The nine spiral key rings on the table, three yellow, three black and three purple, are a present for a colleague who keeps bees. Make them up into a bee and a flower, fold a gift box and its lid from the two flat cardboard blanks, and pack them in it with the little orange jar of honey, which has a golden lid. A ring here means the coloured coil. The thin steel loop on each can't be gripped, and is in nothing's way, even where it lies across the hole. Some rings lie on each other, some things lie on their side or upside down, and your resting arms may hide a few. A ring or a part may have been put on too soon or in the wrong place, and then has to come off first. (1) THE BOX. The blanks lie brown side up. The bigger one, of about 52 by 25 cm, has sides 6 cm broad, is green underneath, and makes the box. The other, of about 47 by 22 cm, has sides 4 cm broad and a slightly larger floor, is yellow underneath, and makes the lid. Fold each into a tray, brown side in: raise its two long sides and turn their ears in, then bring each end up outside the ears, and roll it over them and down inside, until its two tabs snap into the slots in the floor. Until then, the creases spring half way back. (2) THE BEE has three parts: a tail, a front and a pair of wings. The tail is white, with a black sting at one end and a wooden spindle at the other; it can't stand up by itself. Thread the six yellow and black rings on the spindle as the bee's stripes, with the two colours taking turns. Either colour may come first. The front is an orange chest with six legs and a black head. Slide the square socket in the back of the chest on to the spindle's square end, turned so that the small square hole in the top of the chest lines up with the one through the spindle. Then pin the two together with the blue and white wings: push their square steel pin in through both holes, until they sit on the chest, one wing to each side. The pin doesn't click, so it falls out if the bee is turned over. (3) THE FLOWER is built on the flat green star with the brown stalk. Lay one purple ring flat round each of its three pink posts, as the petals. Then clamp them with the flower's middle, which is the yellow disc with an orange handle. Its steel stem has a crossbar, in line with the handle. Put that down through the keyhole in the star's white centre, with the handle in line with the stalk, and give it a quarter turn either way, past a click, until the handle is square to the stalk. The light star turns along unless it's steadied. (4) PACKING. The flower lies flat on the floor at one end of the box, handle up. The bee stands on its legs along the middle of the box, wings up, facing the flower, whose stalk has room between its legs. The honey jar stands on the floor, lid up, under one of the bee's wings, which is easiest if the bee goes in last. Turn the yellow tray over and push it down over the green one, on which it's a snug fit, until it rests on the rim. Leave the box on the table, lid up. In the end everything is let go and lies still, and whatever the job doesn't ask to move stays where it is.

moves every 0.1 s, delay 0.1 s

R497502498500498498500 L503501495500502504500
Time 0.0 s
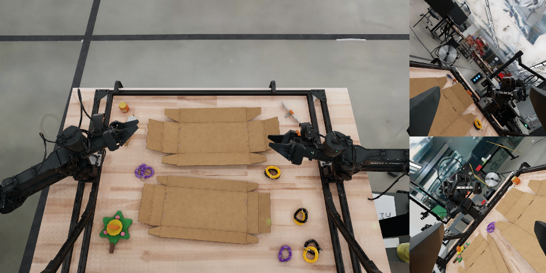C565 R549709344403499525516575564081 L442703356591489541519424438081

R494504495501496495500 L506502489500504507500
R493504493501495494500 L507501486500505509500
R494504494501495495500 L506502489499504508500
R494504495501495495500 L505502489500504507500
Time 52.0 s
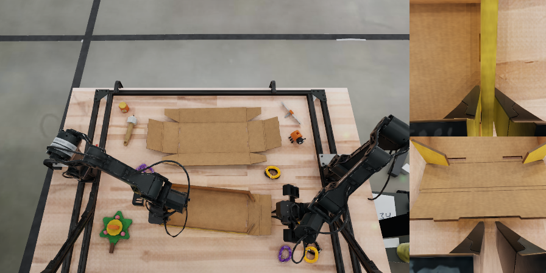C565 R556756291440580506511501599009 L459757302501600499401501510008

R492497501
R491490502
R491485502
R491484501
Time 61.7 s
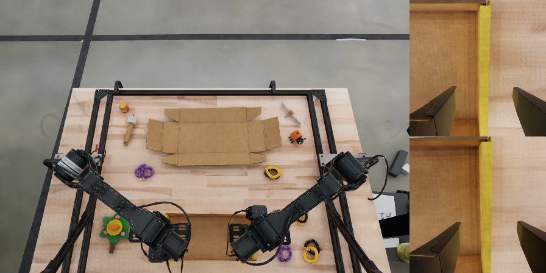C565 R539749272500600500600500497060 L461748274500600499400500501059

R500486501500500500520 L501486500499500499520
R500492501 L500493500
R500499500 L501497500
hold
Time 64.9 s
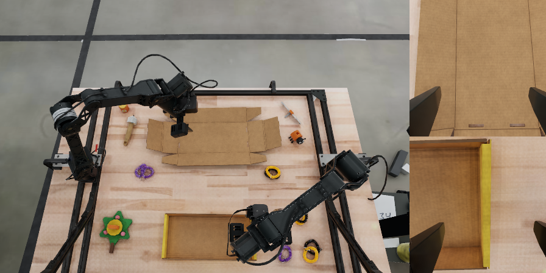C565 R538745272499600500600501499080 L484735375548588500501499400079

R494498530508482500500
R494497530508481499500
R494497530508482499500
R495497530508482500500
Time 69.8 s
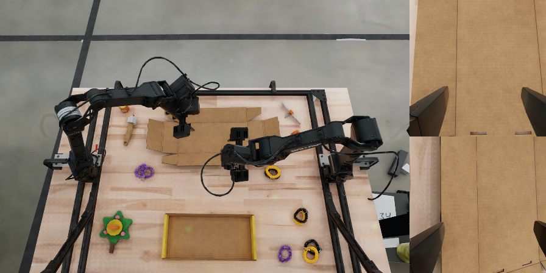C565 R518743346460582542500454589080 L486740376548588500501499400059

R487508499502499501500 L505510502500500500489
R488509499502499502500 L505511502
R488508498 L505510503500500500484
R488509498502499501500 L505511503500500500484
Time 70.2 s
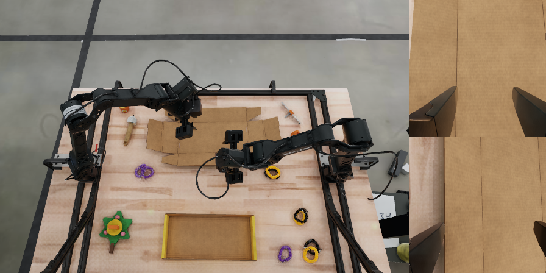C565 R513747346458580543500453588080 L488745377548588500501499400043

R488509498 L505510503500500500489
R488508499502500501500 L505510503
R492505500 L506511503500500500483
R497501500 L507512503500500500484
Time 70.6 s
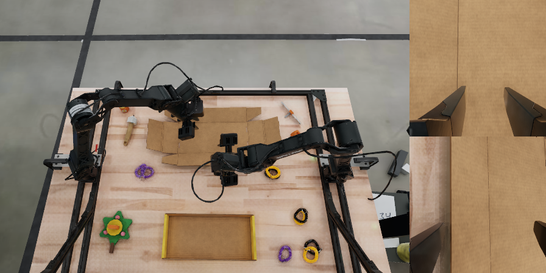C565 R509750345458579545500451587080 L490749378547588500501499400027

L507513503500500500490
L505508502
L504509502500500500487
L505511504500500500487
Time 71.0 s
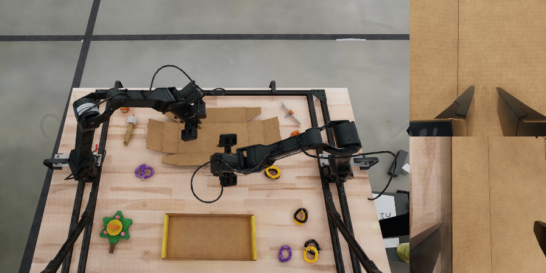C565 R509750345458579545500451587080 L492753379547588500500499400011

L506513504500500500494
L505508503
R500504500 L502507501
R500509502 L501507500
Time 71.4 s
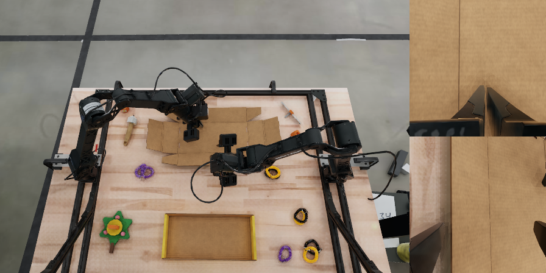C565 R509750345457579545500451587080 L493757380547588500501499400001

R500511502 L500510500
R500511502 L500510501
R500507504 L501505500
R501503505 L500503499
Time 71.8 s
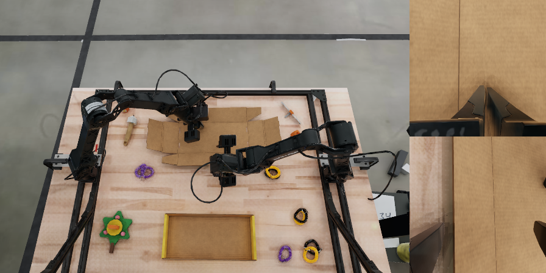C565 R509754346457579545500451587080 L494759380548588500500500400001

R500500507 L499503499
R500500506 L498503499
R500495506 L498503499
R500489507 L498504499
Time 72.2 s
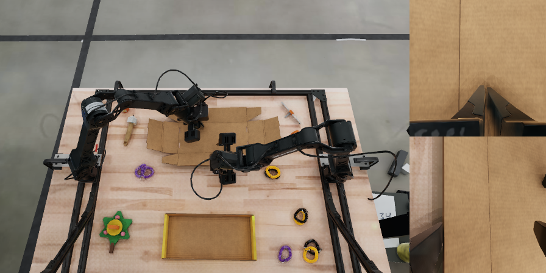C565 R509754348458579545500451587080 L494759380548588500500500400001

R500487506 L498504499
R500489505 L498504499
R500492508 L498504499
R500493511 L499503500
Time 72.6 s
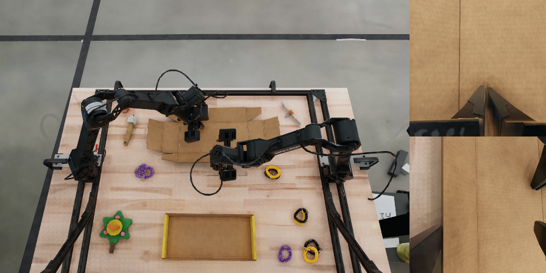C565 R509749350457579544500451587080 L494759380548588500500500400001

R500493514 L499503500
R500497513494499502500 L499503499
R500502512487498504500 L498503499
R501505512483498504500 L498503499
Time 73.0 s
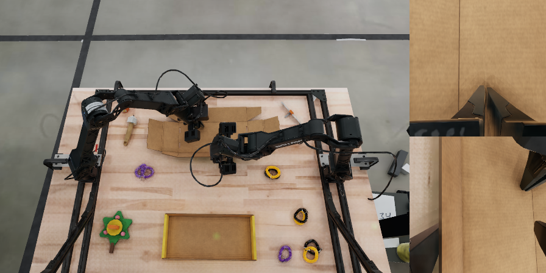C565 R509748356455581537500459591080 L494759381548587500501500400001

R500505512483497504500 L499502499
R500502512490497505500 L498503499
R500500512497498506500 L499503499
R500499509500499505500 L499503499
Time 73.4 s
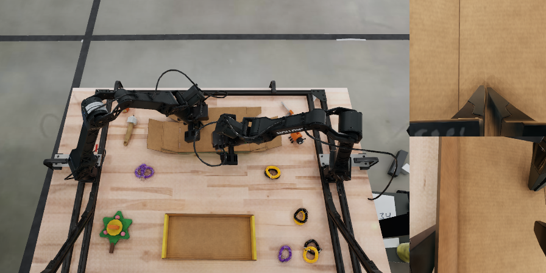C565 R509749360449583523499473596080 L494759381548587500501500400001

R501502501495499503483 L499502499
R501504495490499502483 L499502499
R501504495492500502489 L499502499
R500503496493500502481 L499502499
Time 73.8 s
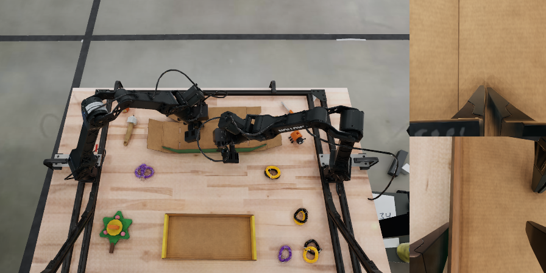C565 R509750359445582515499482598064 L494759381548587501501500400001

R501505495492500501483 L499502499
R500504494491500502489 L499502499
R500504495492500501481 L499502499
R500504495493500501482 L499502499
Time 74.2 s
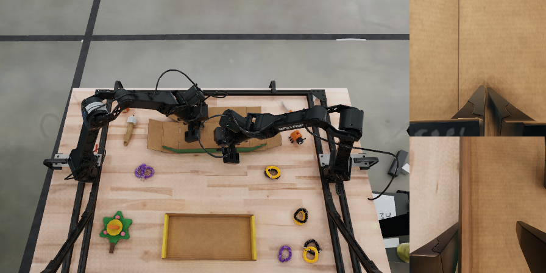C565 R509751357444582506499492600041 L494759381548587501501500400001

R500503496493500501489 L499502499
R500503496493500501500 L499502499
R501503496496500501476 L499502499
R500502496499500500476 L499502499
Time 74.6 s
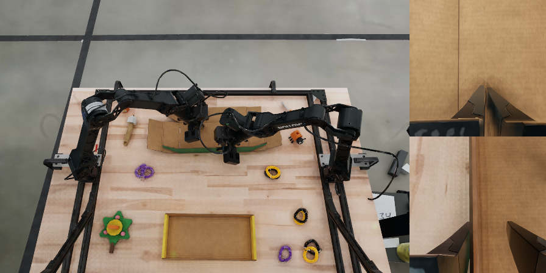C565 R509752355442582498498501600021 L494759381548587501501500400001

R500502495500500500485 L499502499
R501501496 L499502499
R501502496 L499502499
R501502496 L499502499
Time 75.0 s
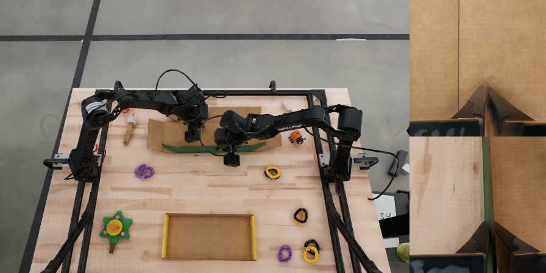C565 R509752353442582499498500600003 L494759381548587501501500400001

R501501496 L499502499
R501502498500500500496 L499502499
L499502499
R501502499 L499502499
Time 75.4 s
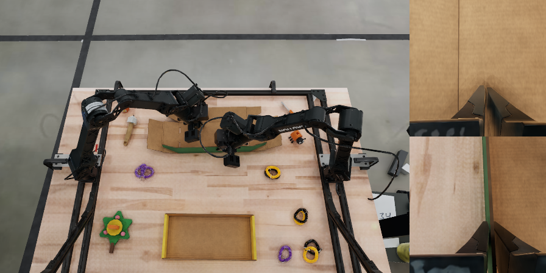C565 R509752353442581500499499600003 L494759381548587501501500400001

L499502499
L499502499
L499502499
R501501499 L499502499
L499502499
L499502499
L499502499
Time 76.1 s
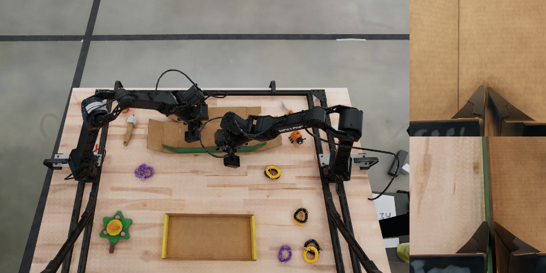C565 R509752353442581500499499600003 L494759381548587501501500400001

L499502499
L499502499
L499502499
L499502499
L499502499
L499502499
L499502499
L499502499
L499502499
L499502499
L499502499
L497497497
L495492496
L494488495499500502500
L496486497
L498484497
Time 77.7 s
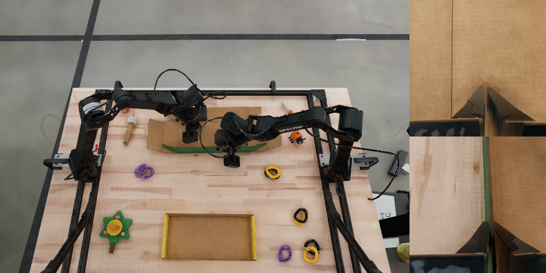C565 R509752353442581500499499600003 L491757378545589499500498400001

L497484497501500500500
L496484496
L496485497501500501500
L495489494500499501500
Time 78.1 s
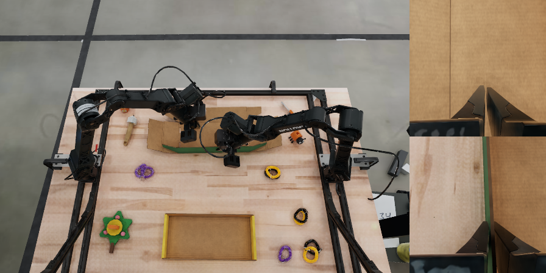C565 R509752353442581500499499600003 L490752377544590499500499400001

L492493492500499502500
L491495489500500502500
L491494490500500502500
L491494490500500503500
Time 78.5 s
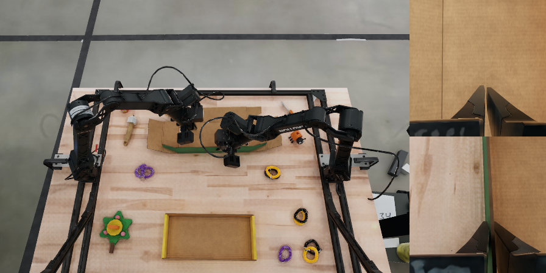C565 R509752353442581500499499600003 L486750373541591499501499400001

L491494490
L495496495
L495496494500500501500
L493495492500500502500
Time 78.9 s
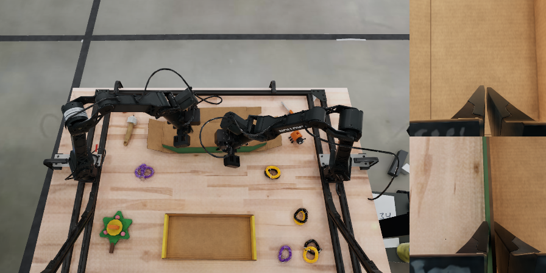C565 R509752353442581500499499600003 L483749370538592499500499400001

L491494490500500503500
L491495490500500502500
L491495490501500502500
L491495489501499502500
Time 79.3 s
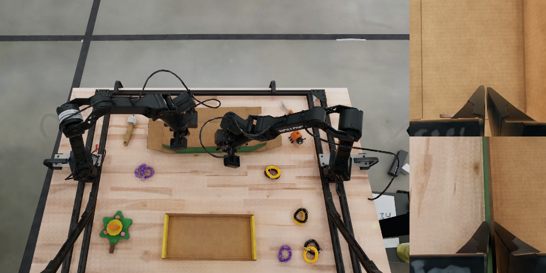C565 R509752353442581500499499600003 L479747366534594499500499400001

L495496494
L495496494500500501500
L493495492500500502500
L491495490
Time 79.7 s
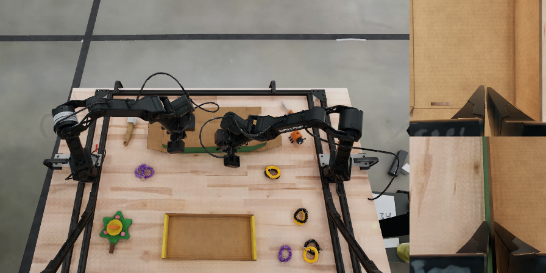C565 R509752353442581500499499600003 L476746362531595499500499400001

L491495490500500502500
L491495490500500502500
L491494490500500503500
L495495494
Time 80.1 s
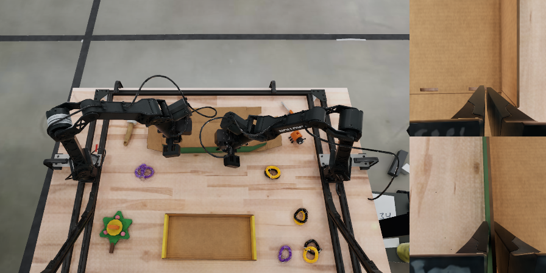C565 R509752353442581500499499600003 L472745358527596499501499400001

L495496494
L493496492500500501500
L491495490500500502500
L491494490500500503500
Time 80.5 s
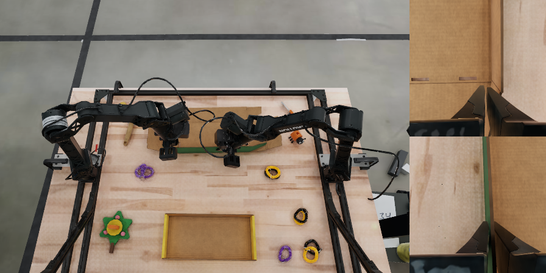C565 R509752353442581500499499600003 L469744355524597499500499400001

L491495489
L491495489500500502500
L495496494
L494499496500500501500
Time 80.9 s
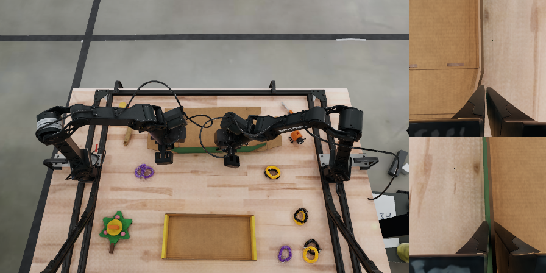C565 R509752353442581500499499600003 L465743351520598498500498400001

L491501495501499501500
L488502493501499503500
L492501495
L497505499
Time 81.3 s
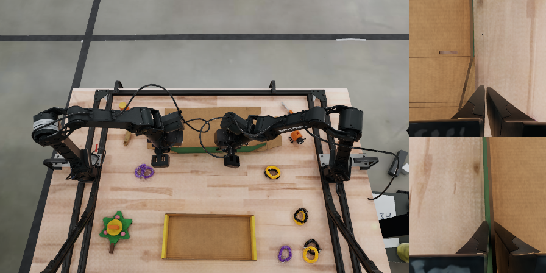C565 R509752353442581500499499600003 L461744349517599500501499400001

L501510501
L502513501
L501514501
L502508500
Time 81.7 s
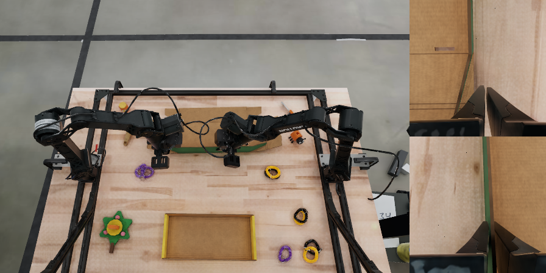C565 R509752353442581500499499600003 L461749349517599500501499400001

L502501507
L501498513
L500498516
L500498515
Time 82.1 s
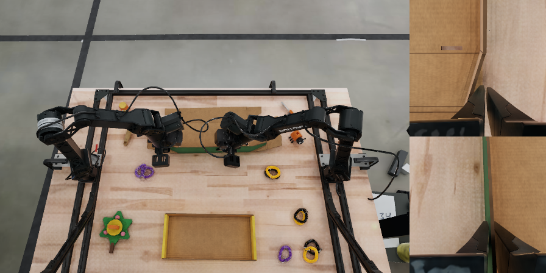C565 R509752353442581500499499600003 L461750353517599500502499400001

L501498515
L501498512
L506498510
L510498510
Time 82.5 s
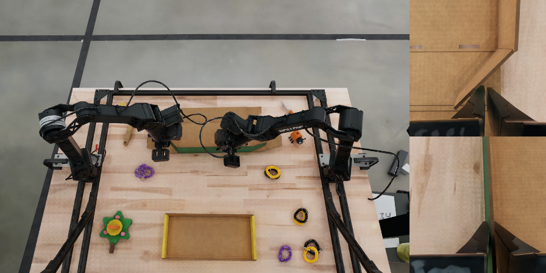C565 R509752353442581500499499600003 L461750358517599500502499400001

L512498511
L512497511
L510496512498501498517
L507496514495500498517
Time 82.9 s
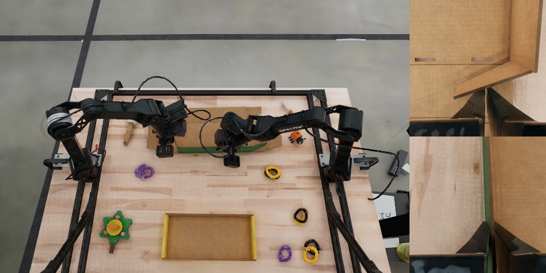C565 R509752353442581500499499600003 L465750362517598499502498400006

L504496515493500498511
L504495515493500497500
L504496513494500497500
L505496513494500498518
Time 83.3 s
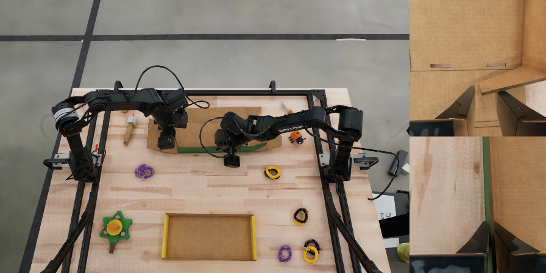C565 R509752353442581500499499600003 L466749367520597489502489401017

L505495514494500498518
L504495515494500498512
L505495515494500497500
L505496514494500497500
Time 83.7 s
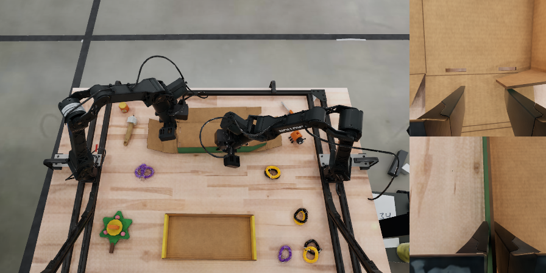C565 R509752353442581500499499600003 L467748373522596481502480402034

L505495514494500497518
L504495514494500498518
L504495514494500498511
L504496515494500498500
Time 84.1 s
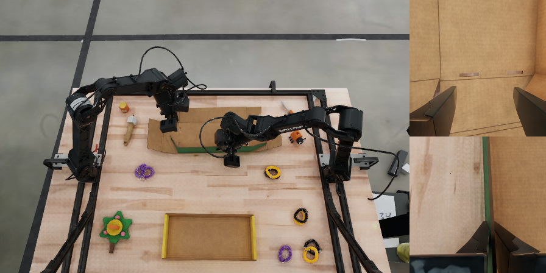C565 R509752353442581500499499600003 L468747378524593472502471404051

L504495514495500498500
L505495514494500497518
L504495514494499497518
L504495514493499498512
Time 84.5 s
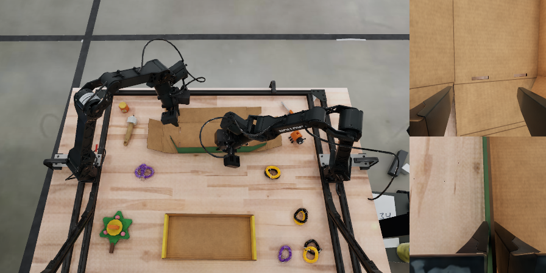C565 R509752353442581500499499600003 L470746383526589464501462407067

L504495515494500498500
L505495514495500498500
L504500513496500498511
L503503513496500499511
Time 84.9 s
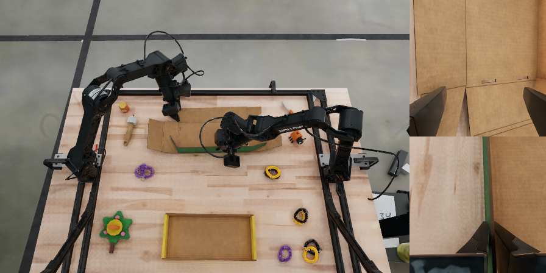C565 R509752353442581500499499600003 L471746389528586457502455411073

L503504513496500499507
L504504514497500499500
L503505514497500499500
L502507508
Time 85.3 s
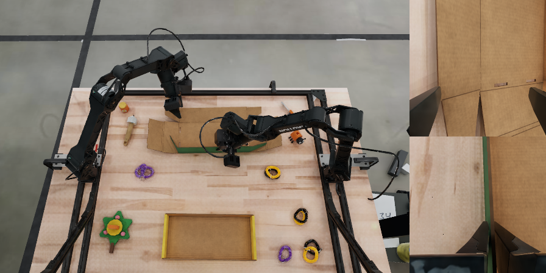C565 R509752353442581500499499600003 L472749394528583453501450413079

L502508502
L502509499
L501510499
L501505497
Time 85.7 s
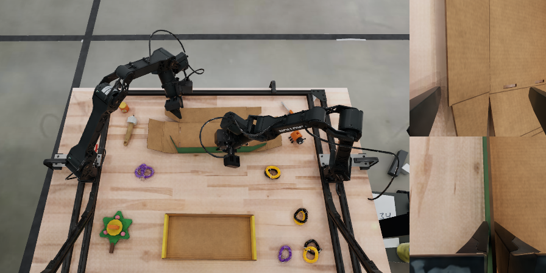C565 R509752353442581500499499600003 L472753394528583452501450414079

L501500496
L502498495
L502497495
L501492494
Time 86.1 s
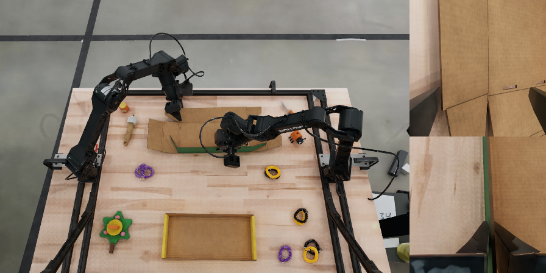C565 R509752353442581500499499600003 L472754391528583452501449414079

L501487494
L501484495
L501487495
L501490493
